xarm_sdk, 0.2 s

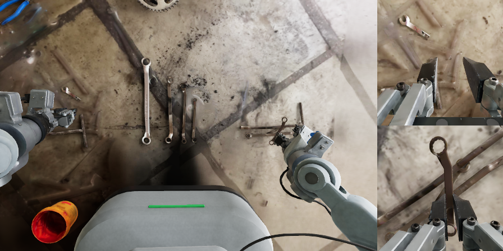R 235 -381 47, 26 -16 -95, -49 -87 1, 9. L 312 324 153, 28 0 -96, 0 -100 0, 30. Camera 297 3 789, -4 -6 -100, 1 -100 6
right.set_servo_cartesian([235.3, -381.2, 47.4, 179.3, -18.0, -29.1])
right.set_gripper_position(77)
left.set_servo_cartesian([312.5, 323.9, 152.5, 179.9, -16.3, -0.1])
left.set_gripper_position(251)

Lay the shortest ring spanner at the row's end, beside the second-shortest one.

right.set_servo_cartesian([238.5, -379.5, 74.3, 179.6, -18.3, -29.1])
right.set_gripper_position(0)
left.set_servo_cartesian([312.5, 324.2, 152.4, 179.9, -16.3, -0.1])
left.set_gripper_position(253)
